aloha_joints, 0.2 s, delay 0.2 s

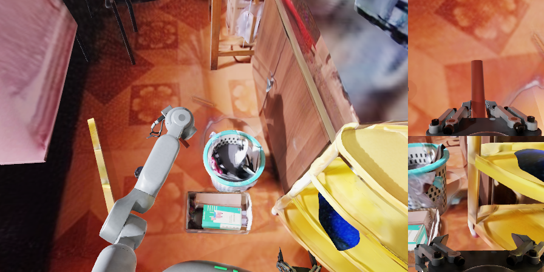R joints -111 75 29 124 10 -16 1, 307 -210 242, 82 13 -56, 15 -99 -1, 97. L joints 23 -72 -13 -67 -95 27 -80, 649 318 253, 33 21 -92, 79 -60 15, 21. Camera 108 66 1246, 49 12 -86, 24 -97 0
[0.395, -1.260, -0.231, -1.174, -1.652, 0.470, -1.396, 0.21, -1.930, 1.314, 0.511, 2.167, 0.168, -0.284, 0.014, 1.00]

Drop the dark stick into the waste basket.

[0.344, -1.226, -0.083, -1.340, -1.728, 0.597, -1.415, 0.00, -1.930, 1.314, 0.511, 2.167, 0.168, -0.284, 0.014, 1.00]
